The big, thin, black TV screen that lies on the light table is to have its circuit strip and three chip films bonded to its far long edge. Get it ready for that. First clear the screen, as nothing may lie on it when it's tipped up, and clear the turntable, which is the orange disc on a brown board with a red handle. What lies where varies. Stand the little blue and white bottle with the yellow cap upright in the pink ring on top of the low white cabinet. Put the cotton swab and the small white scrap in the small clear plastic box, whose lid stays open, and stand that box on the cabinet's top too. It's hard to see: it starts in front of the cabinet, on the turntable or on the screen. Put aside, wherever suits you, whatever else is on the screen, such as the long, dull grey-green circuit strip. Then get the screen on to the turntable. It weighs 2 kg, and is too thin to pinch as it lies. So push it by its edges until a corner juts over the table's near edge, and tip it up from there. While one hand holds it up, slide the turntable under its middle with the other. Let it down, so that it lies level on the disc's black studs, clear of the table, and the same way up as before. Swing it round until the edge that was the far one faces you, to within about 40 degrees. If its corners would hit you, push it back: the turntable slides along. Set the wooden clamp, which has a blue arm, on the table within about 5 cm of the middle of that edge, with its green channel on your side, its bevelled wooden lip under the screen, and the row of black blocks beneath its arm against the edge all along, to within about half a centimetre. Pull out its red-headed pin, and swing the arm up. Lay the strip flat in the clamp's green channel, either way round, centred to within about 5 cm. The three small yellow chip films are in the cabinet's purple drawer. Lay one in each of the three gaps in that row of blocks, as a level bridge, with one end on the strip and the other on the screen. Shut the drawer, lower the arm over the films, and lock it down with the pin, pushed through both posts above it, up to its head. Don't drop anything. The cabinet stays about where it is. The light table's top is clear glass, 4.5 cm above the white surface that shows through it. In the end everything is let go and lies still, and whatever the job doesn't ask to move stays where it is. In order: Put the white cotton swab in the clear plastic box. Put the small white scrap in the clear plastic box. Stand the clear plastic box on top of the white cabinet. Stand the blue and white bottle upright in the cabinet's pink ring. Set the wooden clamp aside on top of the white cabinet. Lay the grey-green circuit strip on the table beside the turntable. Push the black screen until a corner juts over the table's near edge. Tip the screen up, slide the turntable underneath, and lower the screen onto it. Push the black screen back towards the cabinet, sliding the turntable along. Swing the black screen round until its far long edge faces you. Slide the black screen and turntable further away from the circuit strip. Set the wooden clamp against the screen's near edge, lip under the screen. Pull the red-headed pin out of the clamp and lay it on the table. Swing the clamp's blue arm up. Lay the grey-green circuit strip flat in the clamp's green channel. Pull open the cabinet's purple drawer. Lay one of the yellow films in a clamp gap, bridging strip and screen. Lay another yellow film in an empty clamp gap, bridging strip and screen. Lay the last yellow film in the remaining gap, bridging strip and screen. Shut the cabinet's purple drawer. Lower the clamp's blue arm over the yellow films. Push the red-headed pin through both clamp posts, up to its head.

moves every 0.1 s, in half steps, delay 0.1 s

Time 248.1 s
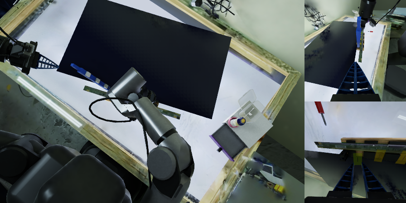C578 R501721303525596511407521531022e515635240 L412688325584553487485499401000e343639272

R499510499
hold
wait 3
R500506503
R501510501
